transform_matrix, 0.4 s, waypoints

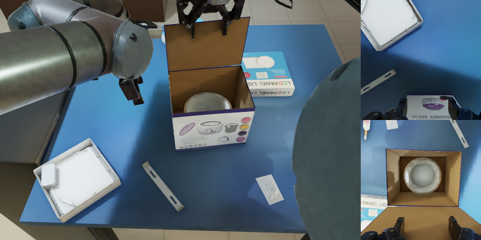R 591 -32 291, 14 2 -99, -14 99 0, 68. L 494 132 192, 2 -15 -99, 99 15 0, 65. Camera -5 -11 700, 63 6 -78, 5 -100 -4
right matrix: -0.982 -0.135 0.135 0.591 -0.134 0.991 0.019 -0.032 -0.136 0.000 -0.991 0.291; gripper: 0.068
left matrix: -0.145 0.989 0.022 0.494 0.978 0.146 -0.151 0.132 -0.153 -0.001 -0.988 0.192; gripper: 0.065

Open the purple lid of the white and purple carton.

right matrix: -0.985 -0.135 0.104 0.637 -0.135 0.991 0.013 -0.026 -0.105 -0.001 -0.994 0.289; gripper: 0.067
left matrix: -0.145 0.989 0.023 0.495 0.978 0.147 -0.149 0.132 -0.151 0.001 -0.989 0.192
